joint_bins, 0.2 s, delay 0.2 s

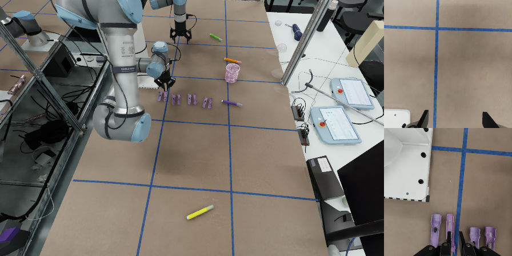R joints 8 -77 120 -87 96 -10, 193 -187 57, 0 2 -100, 100 7 0, 17. L joints -18 -108 -125 -82 -102 -167, 256 198 132, 0 0 -100, 100 -2 0, 88. Camera 419 -1125 1005, -3 56 -83, 100 7 1

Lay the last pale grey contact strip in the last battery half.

153 112 122 159 151 122 248 128 128 128 128 128 128 254
